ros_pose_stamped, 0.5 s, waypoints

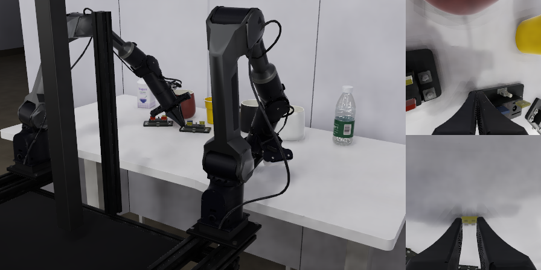R 235 -231 17, 22 40 -89, -87 50 1, 16. L 433 129 20, 34 -37 -86, 38 -78 49, 0. Camera -826 -796 500, 79 53 -32, 56 -83 0
right_pose: {position: {x: 0.2352, y: -0.2308, z: 0.0174}, orientation: {x: -0.486, y: 0.842, z: 0.122, w: 0.198}}
right_gripper: {position: 0.0160}
left_pose: {position: {x: 0.4331, y: 0.1293, z: 0.0195}, orientation: {x: 0.936, y: 0.236, z: 0.123, w: 0.230}}
left_gripper: {position: 0.0000}

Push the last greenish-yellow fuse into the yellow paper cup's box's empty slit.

right_pose: {position: {x: 0.2495, y: -0.2022, z: 0.0536}, orientation: {x: -0.566, y: 0.783, z: 0.098, w: 0.239}}
right_gripper: {position: 0.0000}
left_pose: {position: {x: 0.4351, y: 0.1290, z: 0.0225}, orientation: {x: 0.934, y: 0.236, z: 0.131, w: 0.233}}
